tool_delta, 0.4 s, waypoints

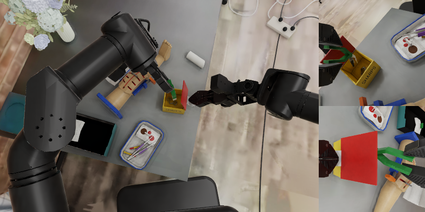R 134 834 280, -64 76 9, 15 0 99, 0. L 29 726 298, 52 82 -25, -27 44 86, 34. Camera 901, 0 96 29, 100 0 0

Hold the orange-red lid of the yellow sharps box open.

R498498501500500500500 L499498495500500500499
